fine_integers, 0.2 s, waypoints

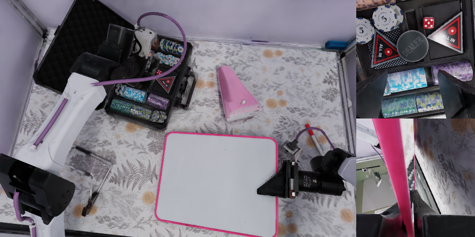R 231 -231 80, 5 96 -26, -3 -26 -96, 3. L 540 146 117, 52 -23 -82, -40 -92 1, 66. Camera 222 3 759, 28 2 -96, 7 -100 0
23088,-23078,7996,-18363,607,-303,332,53990,14607,11699,28213,-5769,8791,6612

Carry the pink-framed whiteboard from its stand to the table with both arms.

23466,-22881,8205,-18257,524,-596,0,53993,14606,11700,28220,-5743,8789,6702
